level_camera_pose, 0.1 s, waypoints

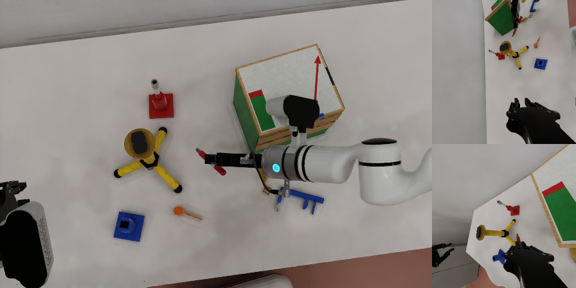R -5 821 192, -71 68 19, 71 69 13, 10. L -313 702 104, -4 85 53, 7 53 -84, 22. Camera 935, 0 97 26, 100 0 0
R499705298429568519571569513010 L422676276496585553507553416022

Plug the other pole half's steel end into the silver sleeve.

R498704300431569520571570505000
